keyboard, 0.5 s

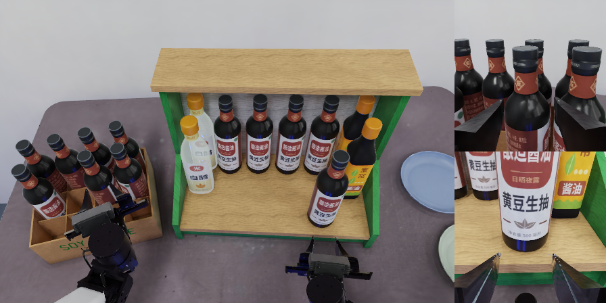R 181 772 319, 12 26 96, 99 -1 -12, 46. L -310 657 400, -43 1 90, 90 0 43, 46. Camera 871, -4 80 60, 100 5 0

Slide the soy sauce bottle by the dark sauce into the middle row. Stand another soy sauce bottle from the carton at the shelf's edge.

R> d2 f4 w44 e2 x1 L> a22 r1 w43
